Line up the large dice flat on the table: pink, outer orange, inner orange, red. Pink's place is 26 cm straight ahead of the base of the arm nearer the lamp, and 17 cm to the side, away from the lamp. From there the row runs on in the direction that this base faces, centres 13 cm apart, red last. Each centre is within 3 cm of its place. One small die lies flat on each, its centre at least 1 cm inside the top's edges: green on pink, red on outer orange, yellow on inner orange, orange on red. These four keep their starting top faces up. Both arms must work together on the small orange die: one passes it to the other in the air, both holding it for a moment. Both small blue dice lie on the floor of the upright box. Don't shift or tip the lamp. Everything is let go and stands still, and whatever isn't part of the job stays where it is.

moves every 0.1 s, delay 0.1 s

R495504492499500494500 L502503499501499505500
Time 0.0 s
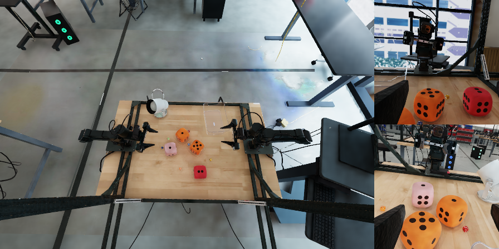C565 R555708328401512503501486599080 L457708322599491487486494401080

R490508483498500489500 L504506499502498510500
R484514471497500481500 L507510498502496516500
R479520464496500476500 L509513497503495520500
R475522455496499473500 L511515496503494523500
R472525452496500472500 L512518497502494525500
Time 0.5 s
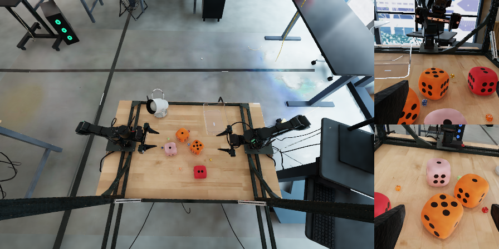C565 R547716313410544500496491599080 L460714320598519494494496400080

R472524450497501472500 L512519496501495525500
R472525450497501471500 L512519496501495525500
R473524450498501471500 L511519495501495525500
R473524450498501472500 L511519495501495525500
R478521457498501475500 L511519496500495526500
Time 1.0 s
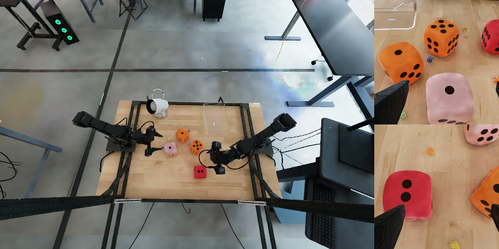C565 R533729287443582499494498600080 L465724318579561503505498400080

R483516466499501477500 L511519495500495526500
R489510479500501484500 L511518495499495525500
R494506487500500489500 L510519495498495525500
R498504495500500495500 L508515496497496523500
R499500498 L506512497498497520500
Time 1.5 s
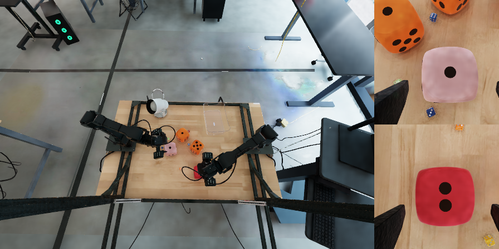C565 R528734277466594498495500600080 L470733316546589507515500401080

L504508498498498514500
L502506499499498510500
L501503499499499505500
hold
hold
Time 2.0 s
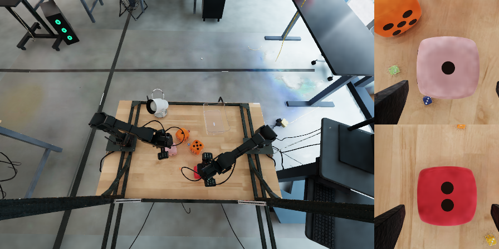C565 R528734277466594498495500600080 L471735316532595506517500402080

hold
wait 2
R498508500 L503510501
R497514501 L507520502
R496521501 L510527503500500499500
R496525501 L511529503
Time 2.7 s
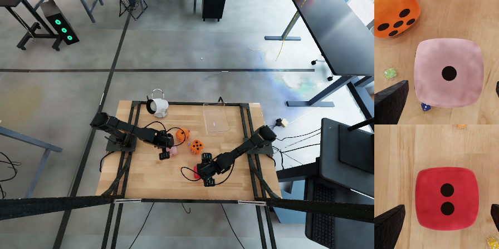C565 R527738277466594499496500600080 L473741317532595506518500402080

R496524501 L507522502
R496523501 L503513500
R497515500 L500506500500501500485
R499510500 L500503500500501500485
R500504500500499499485 L500502500500500500491
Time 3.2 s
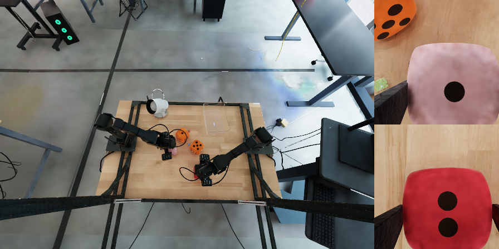C565 R525748278466594499496500600080 L475748317533594505517500401070

R500503500500499499485
R500501500500499500491 L499498500
L499494500
R501499500 L500485499500500500506
R501495500 L500478500
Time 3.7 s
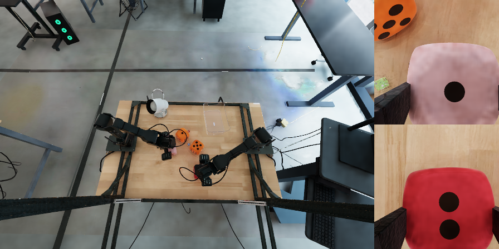C565 R525748278466594498495500600070 L475747317532594506517500401070

R500485500500500500506 L500484500
R500477500 L500494500
R500484500
R500494500
hold
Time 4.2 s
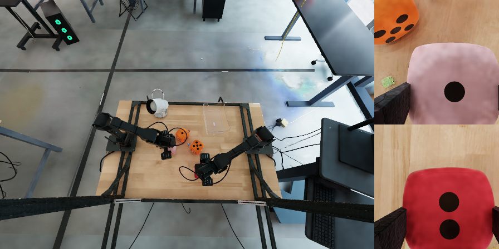C565 R525742278466594498495500600070 L475742317532594506517500401070

hold
R510500498500501500500 L495501491500502500500
R521501497500503500500 L489501481500504500500
R538502494499505500500 L481501467500507500500
R548503494499506500500 L477501458500508500500
R549505494500506500500 L471502449499509500500
